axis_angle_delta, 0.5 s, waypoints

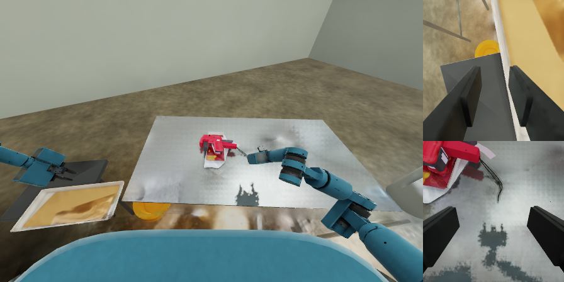R 520 -239 139, 58 10 -81, 17 -99 0, 71. L 437 666 96, 21 -27 -94, -97 6 -24, 28. Base. Head 0 45. Camera 62 -4 709, 71 -1 -70, 0 -100 1

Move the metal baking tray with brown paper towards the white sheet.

right position: 0.0 0.0 0.0; gripper: 7.2
left position: 0.0 0.0 0.0; gripper: 2.8
base: -2.2 -1.1 2.4
